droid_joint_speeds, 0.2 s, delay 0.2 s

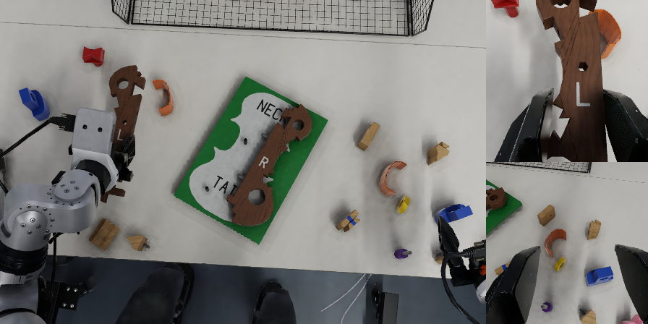R joints -57 -120 84 -13 98 -9 27, 280 -295 171, 80 31 -51, 36 -93 0, 59. L joints -22 39 11 -24 -94 74 62, 312 195 78, 71 2 -70, 3 -100 0, 35. Camera 144 -33 823, 22 5 -97, 21 -98 0

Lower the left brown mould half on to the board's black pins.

[0.00, 0.00, 0.00, 0.00, 0.00, 0.00, 0.00, 0.27, -0.43, -0.28, -0.49, 0.14, -0.14, -0.07, 0.37, 0.72]
